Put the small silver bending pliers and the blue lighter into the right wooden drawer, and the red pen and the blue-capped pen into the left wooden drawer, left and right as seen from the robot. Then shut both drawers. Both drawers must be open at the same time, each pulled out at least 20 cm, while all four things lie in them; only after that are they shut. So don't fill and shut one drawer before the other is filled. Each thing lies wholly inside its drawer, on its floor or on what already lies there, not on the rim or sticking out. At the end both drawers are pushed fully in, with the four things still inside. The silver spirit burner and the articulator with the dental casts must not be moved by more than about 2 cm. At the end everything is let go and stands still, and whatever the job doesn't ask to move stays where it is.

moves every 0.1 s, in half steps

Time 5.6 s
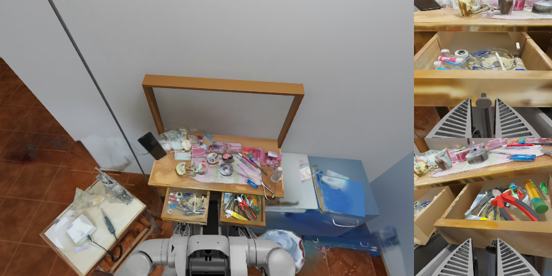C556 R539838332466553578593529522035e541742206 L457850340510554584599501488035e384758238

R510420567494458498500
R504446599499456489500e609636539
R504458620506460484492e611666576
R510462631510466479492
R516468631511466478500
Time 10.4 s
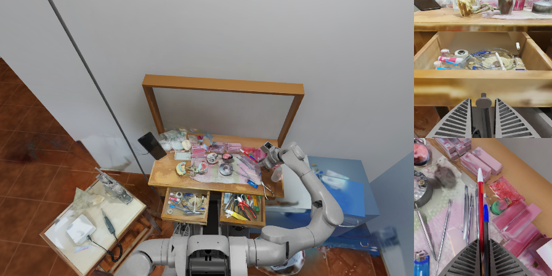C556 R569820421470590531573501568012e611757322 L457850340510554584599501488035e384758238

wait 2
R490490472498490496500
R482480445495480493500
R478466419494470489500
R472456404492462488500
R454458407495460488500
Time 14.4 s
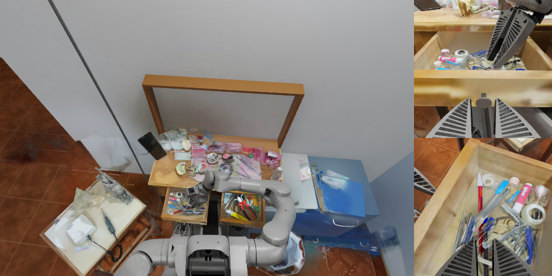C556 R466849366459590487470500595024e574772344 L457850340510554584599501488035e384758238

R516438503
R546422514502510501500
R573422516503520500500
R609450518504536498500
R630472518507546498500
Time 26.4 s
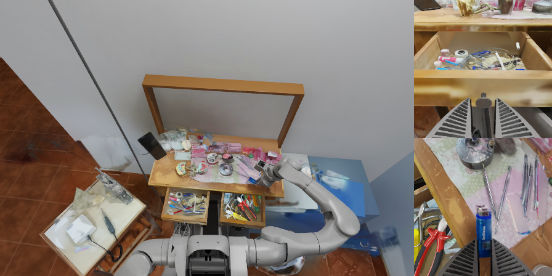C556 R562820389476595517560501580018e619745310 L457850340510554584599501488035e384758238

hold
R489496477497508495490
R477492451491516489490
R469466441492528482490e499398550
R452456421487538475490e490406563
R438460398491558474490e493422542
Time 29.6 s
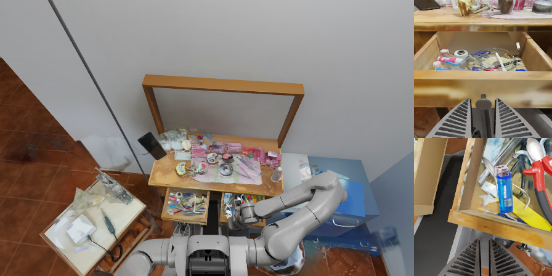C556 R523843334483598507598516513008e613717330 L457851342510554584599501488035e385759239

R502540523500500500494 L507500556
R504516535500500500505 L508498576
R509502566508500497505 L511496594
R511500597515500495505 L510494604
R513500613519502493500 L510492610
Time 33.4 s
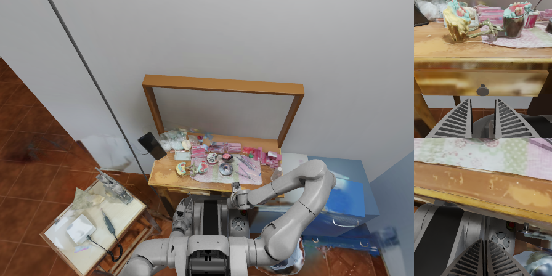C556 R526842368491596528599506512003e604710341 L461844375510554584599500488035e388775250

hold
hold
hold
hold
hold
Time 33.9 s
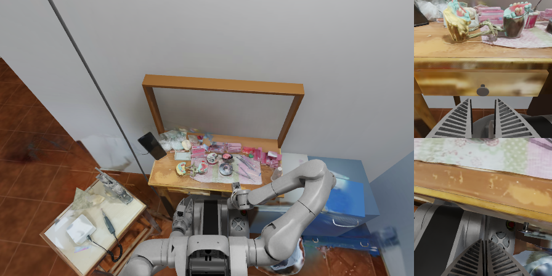C556 R526842368491596528599506513003e604710341 L461844375510554584599501488035e388775250

hold
hold
hold
hold
hold
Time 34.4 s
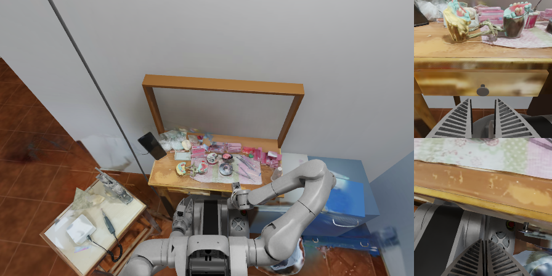C556 R526842368491596528599506513003e604710341 L461844375510554584599501488035e388775250

done
